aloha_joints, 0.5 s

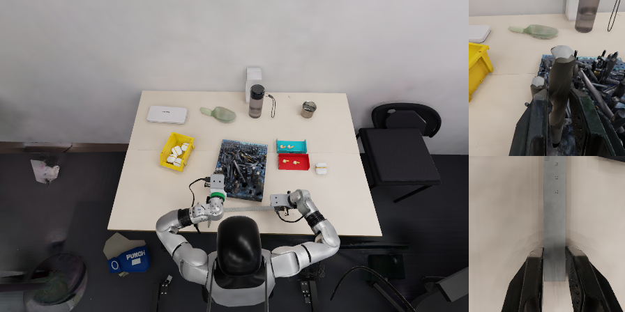R joints -33 -71 29 -5 10 17 70, 239 -194 13, 2 41 -91, 100 -1 1, 17. L joints -67 51 -50 -36 -94 19 79, 346 52 181, 94 -13 -30, -13 -99 0, 16. Camera -29 12 1076, 45 -2 -89, -6 -100 -1
[-1.170, 0.890, -0.867, -0.629, -1.641, 0.331, 1.378, 0.19, -0.571, -1.236, 0.501, -0.086, 0.167, 0.291, 1.230, 0.21]

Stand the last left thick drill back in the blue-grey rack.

[-1.113, 0.894, -0.883, -0.630, -1.576, 0.313, 1.340, 0.00, -0.571, -1.236, 0.501, -0.086, 0.167, 0.291, 1.230, 0.00]
